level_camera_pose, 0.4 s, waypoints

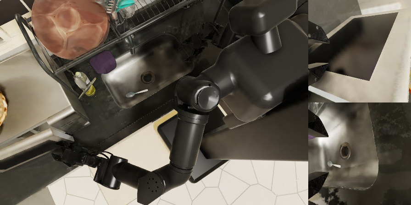R 160 1136 567, -61 76 -22, 34 0 -94, 68. L -459 1041 38, -90 38 23, 25 0 97, 41. Camera 1216, 0 97 25, 100 0 0
R540784392439576478534500406068 L385760260410538523525500597041

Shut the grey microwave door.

L383760265411538525528500596042
